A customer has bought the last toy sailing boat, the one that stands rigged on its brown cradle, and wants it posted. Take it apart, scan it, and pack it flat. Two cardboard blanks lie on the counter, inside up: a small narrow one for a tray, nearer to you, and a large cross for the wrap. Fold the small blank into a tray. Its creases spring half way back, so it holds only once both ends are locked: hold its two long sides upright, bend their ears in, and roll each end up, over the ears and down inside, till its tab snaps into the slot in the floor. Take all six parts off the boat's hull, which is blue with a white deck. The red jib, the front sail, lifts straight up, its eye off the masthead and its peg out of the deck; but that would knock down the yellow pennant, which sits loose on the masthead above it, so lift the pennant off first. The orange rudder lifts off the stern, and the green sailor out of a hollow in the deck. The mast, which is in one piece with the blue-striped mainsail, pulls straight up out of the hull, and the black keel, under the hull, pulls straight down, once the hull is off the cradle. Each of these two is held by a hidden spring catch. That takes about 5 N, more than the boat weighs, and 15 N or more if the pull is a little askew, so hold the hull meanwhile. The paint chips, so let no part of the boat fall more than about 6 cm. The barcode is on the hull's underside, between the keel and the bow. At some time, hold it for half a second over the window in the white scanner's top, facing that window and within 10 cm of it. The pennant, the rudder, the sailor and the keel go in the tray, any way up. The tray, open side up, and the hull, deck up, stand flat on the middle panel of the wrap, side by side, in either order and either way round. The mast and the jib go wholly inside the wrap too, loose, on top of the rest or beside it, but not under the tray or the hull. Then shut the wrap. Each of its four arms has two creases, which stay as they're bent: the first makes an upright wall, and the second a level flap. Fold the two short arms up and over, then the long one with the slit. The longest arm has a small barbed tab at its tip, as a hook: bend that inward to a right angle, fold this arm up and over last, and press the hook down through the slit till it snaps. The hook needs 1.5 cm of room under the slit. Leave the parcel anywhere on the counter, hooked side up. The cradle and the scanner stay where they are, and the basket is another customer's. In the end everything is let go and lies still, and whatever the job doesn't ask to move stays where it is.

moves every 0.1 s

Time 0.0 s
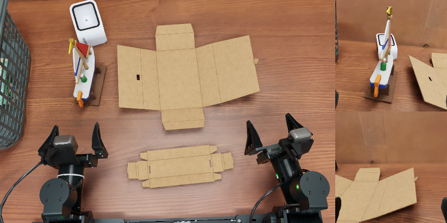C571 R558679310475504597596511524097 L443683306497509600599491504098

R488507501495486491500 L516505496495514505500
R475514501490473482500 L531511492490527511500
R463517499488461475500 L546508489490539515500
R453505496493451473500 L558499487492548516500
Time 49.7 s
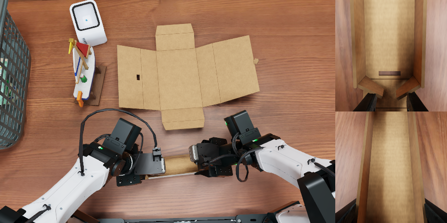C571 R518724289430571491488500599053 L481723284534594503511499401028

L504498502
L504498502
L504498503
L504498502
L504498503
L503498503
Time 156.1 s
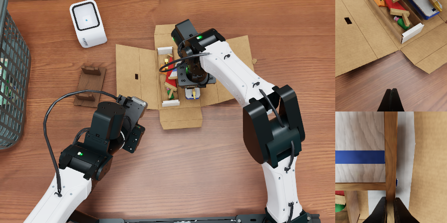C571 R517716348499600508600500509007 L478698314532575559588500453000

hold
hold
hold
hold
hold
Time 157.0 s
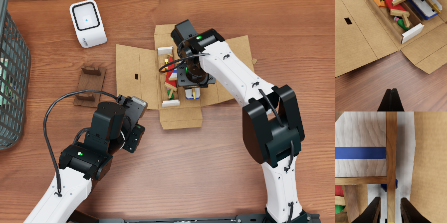C571 R517717348499600508600500509020 L478698314532574559588500453000

hold
hold
R500487500
R500475500
R508455504
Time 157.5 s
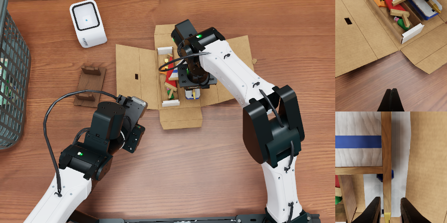C571 R518714346502600504600498509020 L478698314532574559588500453000

R513440511503501502500
R537441516505500503500
R560448522506500503500
R576454520507500504500
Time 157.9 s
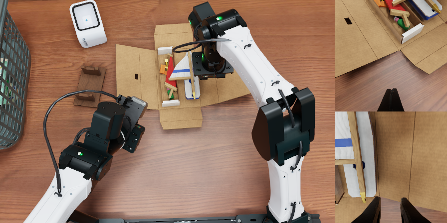C571 R531703349503600502600497506020 L478698314532574559588500453000

R576452519510498505500
R561458513521497510506
R549469507529497514506
R538481497531497517509
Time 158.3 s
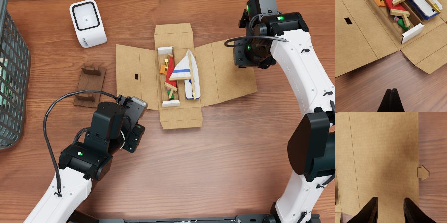C571 R554696357494596528600505502027 L478698314532574559588500453000

R531488494531497518506
R523498494521496514500
R516505494511495510500
R507504498506495506500
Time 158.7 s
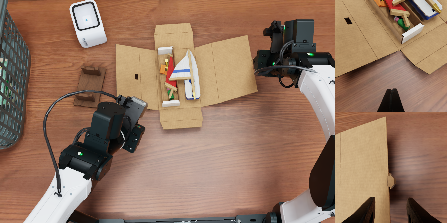C571 R564699357484586549599516504031 L478698314532574559588500453000

R503499499504495504500
R500493500503496503500
R500491500503497503500
R500492500503498502500
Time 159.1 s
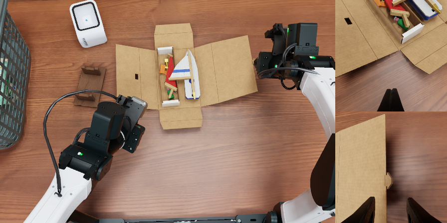C571 R564700357482585549598518506031 L478698314532574559588500453000

R500492500503498502500
R500492500502498502500
R500492500502498502500
R500492500502499502500
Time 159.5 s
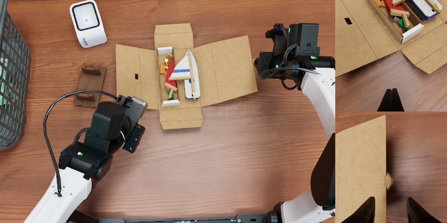C571 R564700357480585549598519507031 L478698314532574559588500453000

R499492500
R499493500
R500493500
R501495500
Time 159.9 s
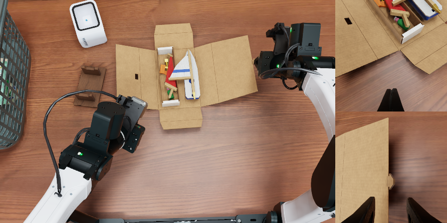C571 R564698357479584550598520508031 L478698314532574559588500453000

R501497500
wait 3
R494507505
R488514511500499500500
R488520513
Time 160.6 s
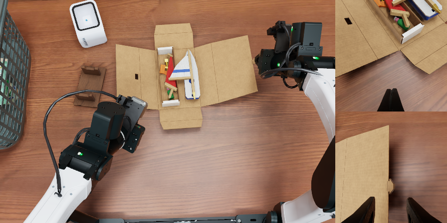C571 R564698359479582553598520509031 L478698314532574559588500453000

R488528512
R490531511496501500500
R491529511496501500500
R493523508497502500500
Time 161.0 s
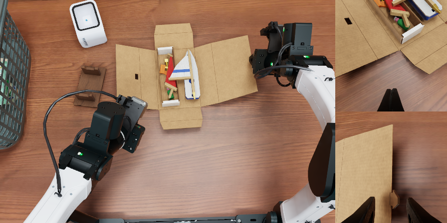C571 R561704362478582552597520510031 L478698314532574559588500453000

R495517505497502500500
R496512504
R496511503
R496511503
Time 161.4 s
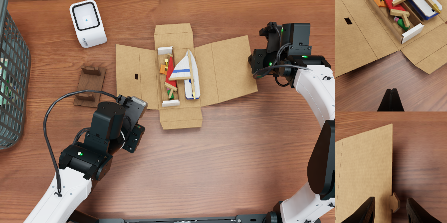C571 R561704362478582552597521509031 L478698314532574559588500453000

R496511503
R497509503
R499503503
R500499503
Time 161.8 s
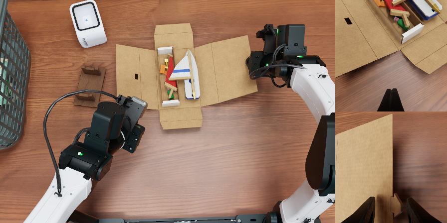C571 R560708362478584550598521507031 L478698314532574559588500453000

R500498503
R499498503
R499499502
hold
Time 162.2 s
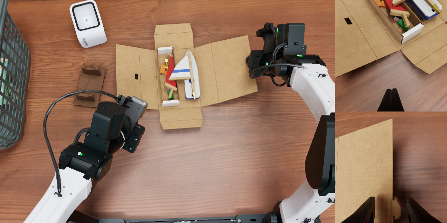C571 R560707363479584550598520507031 L478698314532574559588500453000

hold
hold
R500500500500499500470
R500500500500499500470
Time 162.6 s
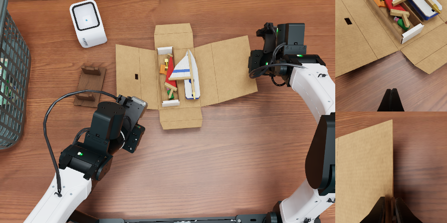C571 R560707363479584551598520507009 L478698314532574559588500453000

R500500500500499500490
R500501499500500500494
R500501499500500500494
R500501499500500500494
R500500497501501488494
R500499495502502476494
